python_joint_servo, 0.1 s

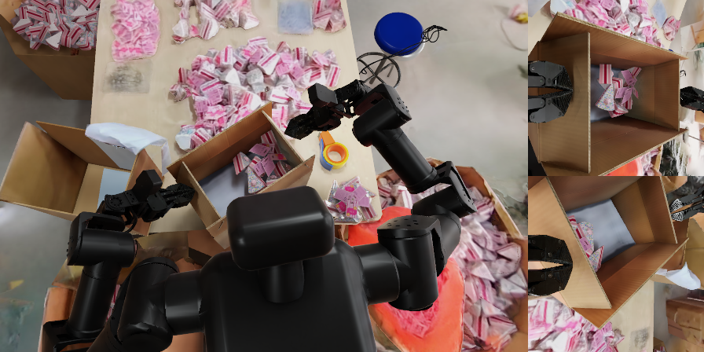R joints -26 -42 23 -113 -3 39 78, 433 -112 385, 3 70 -71, 100 -3 0, 0. L joints 32 41 24 -151 8 53 -64, 295 197 379, 31 -64 -70, -90 -44 1, 0. Camera 3 27 1342, 30 -4 -95, -15 -99 0
right.servo_j([-0.449, -0.725, 0.405, -1.971, -0.046, 0.688, 1.359])
right.gripper.move(0.000)
left.servo_j([0.553, 0.721, 0.413, -2.637, 0.141, 0.917, -1.109])
left.gripper.move(0.000)

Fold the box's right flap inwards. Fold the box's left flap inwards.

right.servo_j([-0.433, -0.707, 0.424, -1.991, -0.034, 0.705, 1.334])
left.servo_j([0.515, 0.732, 0.345, -2.632, 0.133, 0.935, -1.070])
